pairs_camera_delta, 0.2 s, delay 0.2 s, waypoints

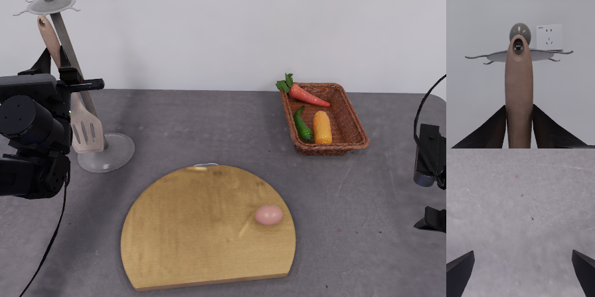R 339 92 543, -13 54 83, 39 -74 55, 88. L -311 -177 594, -14 -93 34, 99 -11 11, 23. Camera 622, 0 -71 -71

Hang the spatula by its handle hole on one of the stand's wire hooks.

R: position x=+0 y=+0 z=+1 rotation rx=+0.0 ry=-0.1 rz=+0.0 | L: position x=+0 y=-7 z=+7 rotation rx=+0.1 ry=+0.1 rz=+0.0 grip=-23
